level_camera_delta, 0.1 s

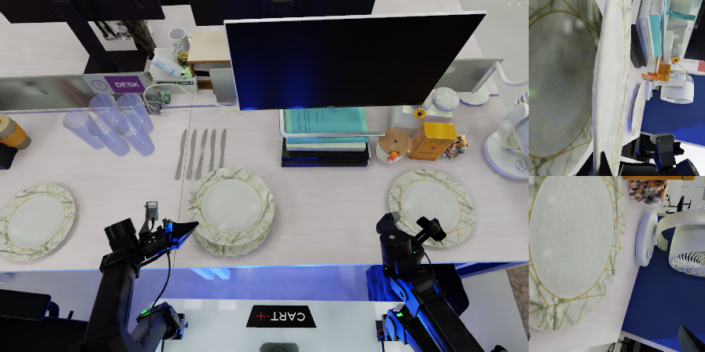R 390 810 219, 65 43 63, 30 -90 31, 87. L -227 814 244, 78 33 53, 27 -94 19, 4. Camera 927, -4 90 43, 100 4 0

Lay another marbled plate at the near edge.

R500500500500500500501 L502496499500501498496
